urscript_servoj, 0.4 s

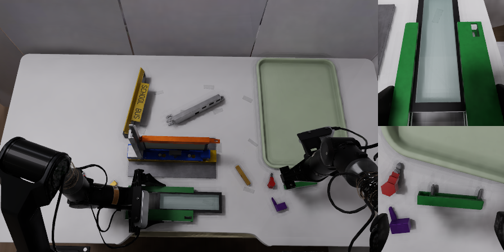R joints 0 90 -40 -1 43 -16, 236 -310 80, 1 0 -100, 27 -96 0, 99. L joints -18 120 -20 67 -54 9, 164 77 20, 0 -79 -61, -100 2 -2, 93. Camera 32 2 929, 37 0 -93, 2 -100 1
servoj([-0.0031, 1.5651, -0.7039, -0.0115, 0.7543, -0.2753]) # right
rq_move(3) # right
servoj([-0.3197, 2.0953, -0.3406, 1.1647, -0.9447, 0.1598]) # left
rq_move(19) # left

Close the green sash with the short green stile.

servoj([-0.0515, 1.5893, -0.6492, -0.0121, 0.6781, -0.2463]) # right
rq_move(1) # right
rq_move(123) # left
